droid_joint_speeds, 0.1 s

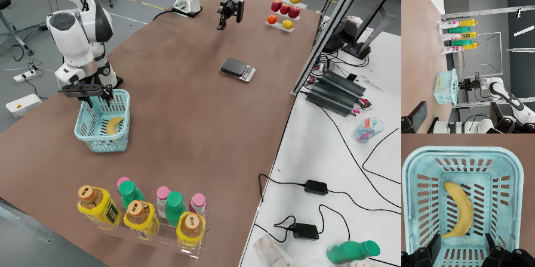R joints -42 -29 -3 -164 -2 135 13, 243 -755 191, 0 0 -100, -82 -57 0, 64. L joints -14 21 -22 -127 -117 114 70, 439 0 275, 4 -100 0, -9 0 100, 87. Camera 855 -1140 881, -21 54 -81, 89 45 7

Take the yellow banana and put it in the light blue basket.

[0.01, 0.06, -0.02, -0.07, 0.01, 0.15, -0.02, 0.00, 0.00, 0.00, 0.00, 0.00, 0.00, 0.00, 0.00, 0.00]
